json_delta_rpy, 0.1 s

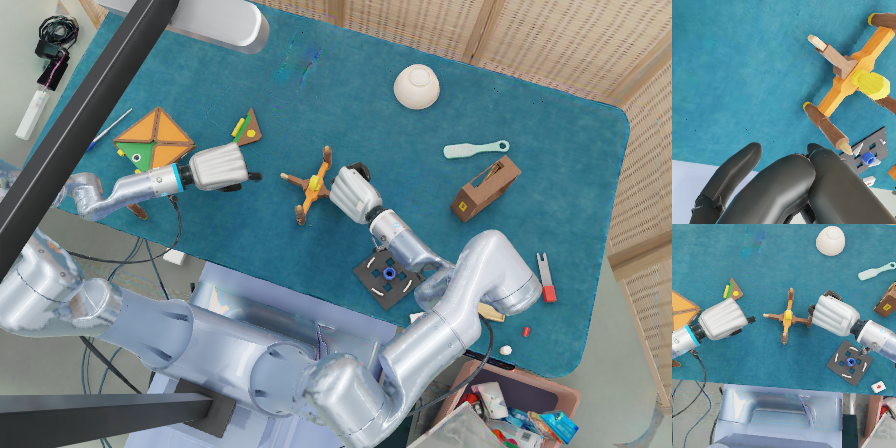R 413 -100 181, 42 4 -91, 9 99 9, 31, tips -22 89 119, -41 114 146, -39 76 93, -50 75 74, -64 75 60. L 344 130 149, 2 -40 -91, 53 -77 35, 32, tips 12 93 122, 34 117 149, 30 72 85, 43 79 70, 57 75 56. Camera 7 -193 1224, 28 10 -95, 34 -94 0

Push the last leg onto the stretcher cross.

{"right": {"position": {"x": 1.0, "y": 15.4, "z": -6.3}, "rotation": {"roll": -0.2, "pitch": 2.0, "yaw": 1.0}, "grip": 0.35}, "left": {"position": {"x": -6.3, "y": 10.2, "z": 0.6}, "rotation": {"roll": -1.5, "pitch": 0.8, "yaw": 2.3}, "grip": 0.37}}
